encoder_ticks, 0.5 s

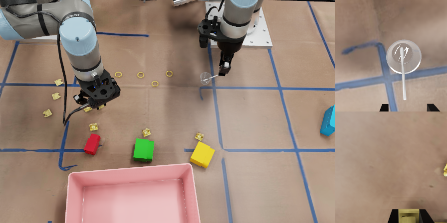R joints 103 -78 127 -140 -90 -20, 407 -147 37, 0 0 -100, 55 -84 -1, 21. L joints -90 -75 -145 -50 93 100, 294 255 84, 2 5 -100, -98 18 -1, 36. Camera 866 16 804, -49 6 -87, 2 100 6
3216,1165,3493,456,1022,1815,21,1022,1199,401,1484,3110,3185,36

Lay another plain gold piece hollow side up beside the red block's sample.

3229,1171,3489,454,1021,1840,11,1022,1199,401,1484,3110,3185,36
